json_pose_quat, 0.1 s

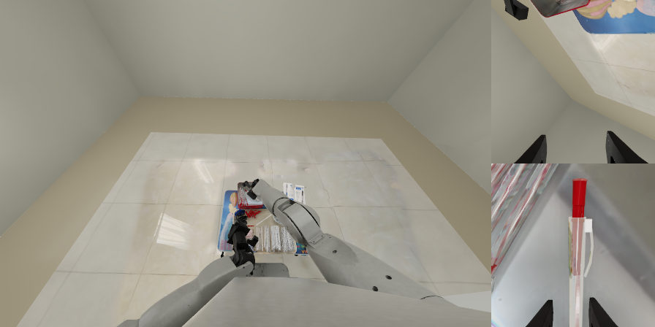R 601 5 14, 10 13 -99, 77 -64 -1, 24. L 343 108 254, 79 22 -57, -59 52 -62, 39. Base. Camera 158 59 1006, 60 0 -80, 0 -100 0
{"right": {"position": [0.601, 0.005, 0.014], "rotation": [0.040, -0.903, -0.420, -0.075], "gripper": 0.024}, "left": {"position": [0.343, 0.108, 0.254], "rotation": [0.444, -0.472, 0.750, -0.130], "gripper": 0.039}, "base": [0.000, 0.000, 0.000]}

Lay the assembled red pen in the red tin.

{"right": {"position": [0.602, -0.001, 0.013], "rotation": [0.037, -0.904, -0.420, -0.074]}, "left": {"gripper": 0.040}}
